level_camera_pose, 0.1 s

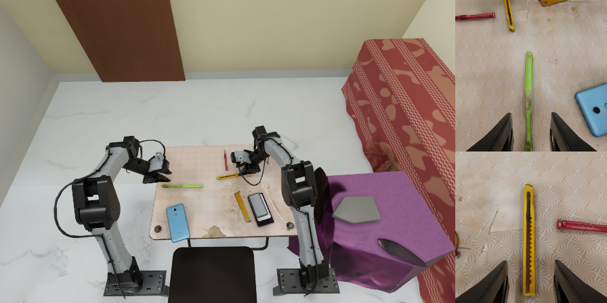R 42 938 524, -62 77 -12, -21 -1 98, 41. L -260 869 459, 72 69 1, 1 0 -100, 33. Camera 983, -1 83 55, 100 1 0
R511735381438577488479499598041 L435717365572569501501500400033

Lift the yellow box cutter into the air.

R510741380438577487480500598041 L435717365572569501501500400034
